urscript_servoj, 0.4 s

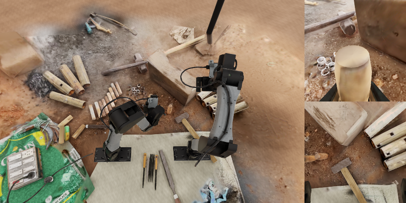R joints -13 76 98 -85 -5 -10, 268 -279 403, 45 -2 -89, -4 -100 0, 98. L joints -54 114 34 49 -55 -19, 335 7 145, 95 9 -29, 6 -99 -10, 30. Camera -158 -1 1064, 46 0 -89, -2 -100 0
servoj([-0.2356, 1.3339, 1.7082, -1.4855, -0.0875, -0.1821]) # right
rq_move(0) # right
servoj([-0.9360, 1.9901, 0.6004, 0.8621, -0.9593, -0.3333]) # left
rq_move(177) # left

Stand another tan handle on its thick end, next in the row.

servoj([-1.0735, 2.2489, 0.5310, 1.1633, -1.0669, -0.4749]) # left
rq_move(215) # left
